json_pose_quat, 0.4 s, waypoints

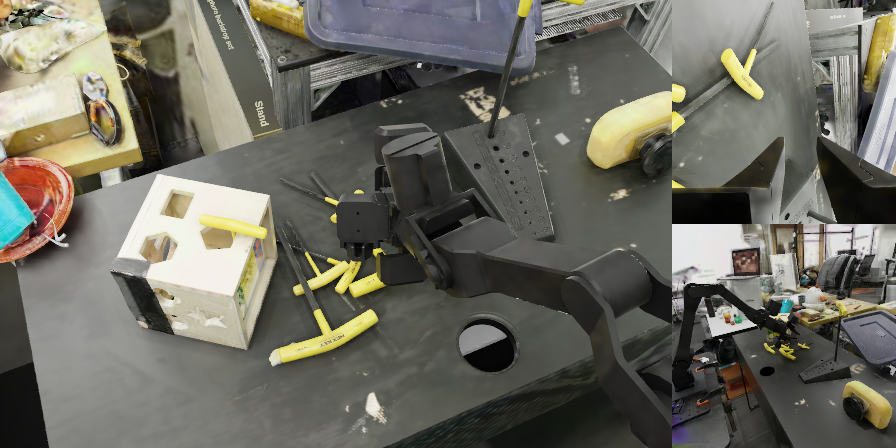R 529 -8 108, 80 -14 -58, 55 -22 81, 20. Camera 95 264 783, 51 -24 -83, -42 -91 0
{"arm": {"position": [0.529, -0.008, 0.108], "rotation": [0.331, 0.715, 0.530, 0.314], "gripper": 0.020}}

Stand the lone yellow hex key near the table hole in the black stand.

{"arm": {"position": [0.504, 0.040, 0.087], "rotation": [0.225, 0.817, 0.369, 0.381], "gripper": 0.022}}
